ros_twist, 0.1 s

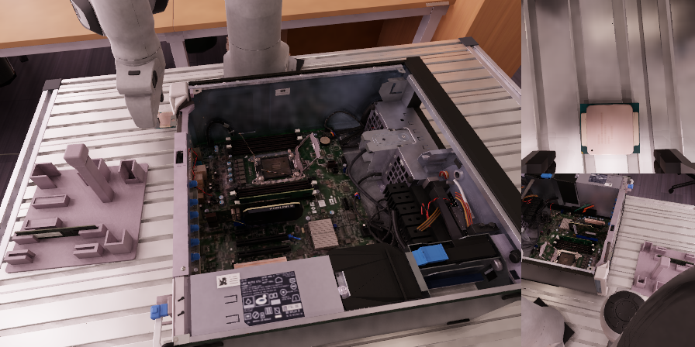R 153 -183 9, 0 -2 -100, 92 39 -1, 70. Camera 595 219 510, -55 -20 -81, -32 95 -1

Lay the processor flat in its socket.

twist: {linear: {x: 0.000, y: 0.000, z: 0.000}, angular: {x: 0.00, y: 0.00, z: 0.00}}
gripper: {position: 0.071}
